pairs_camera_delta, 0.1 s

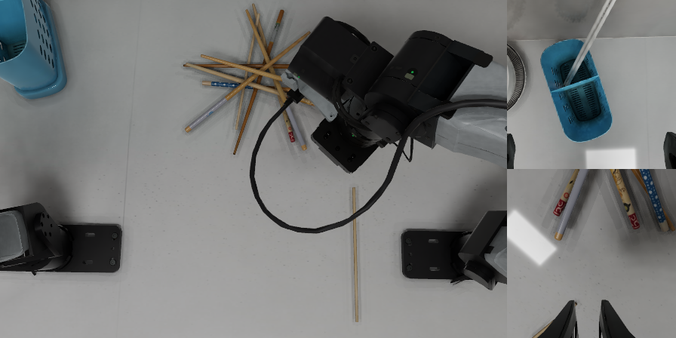R 118 -44 624, -6 10 99, 68 -72 11, 17. L -338 -207 463, 3 -28 96, 100 4 -2, 98. Camera 712, -1 -18 -98

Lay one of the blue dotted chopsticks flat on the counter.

R: position x=-17 y=-41 z=+3 rotation rx=+1.6 ry=-5.2 rz=-11.3 grip=+1 | L: position x=+0 y=+0 z=+0
